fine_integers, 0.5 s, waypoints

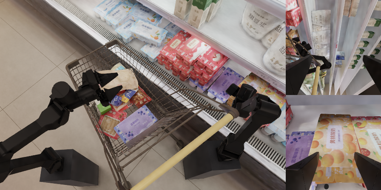R 318 -608 176, 55 -63 -55, -75 -66 0, 59. L 224 73 555, 37 -93 7, 1 8 100, 86. Camera -151 3 1206, 44 -3 -90, -6 -100 0
31774,-60756,17633,22491,-10196,12023,5894,22380,7254,55534,14725,3126,2707,8600

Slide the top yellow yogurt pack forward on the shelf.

34378,-63483,15203,22337,-10183,12197,5984,22378,7257,55558,14719,3119,2715,8598
